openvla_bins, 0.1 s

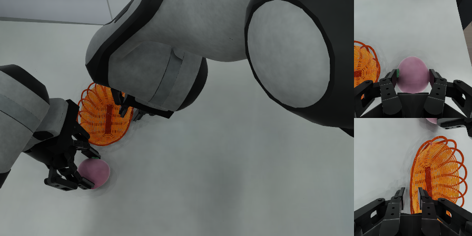R -100 -14 889, -40 48 78, -91 -30 -28, 23. L -174 102 809, 50 52 69, -9 83 -55, 54. Camera 772, 0 -55 -83

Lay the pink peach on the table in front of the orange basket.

128 128 128 128 128 128 67 128 128 128 128 128 128 224
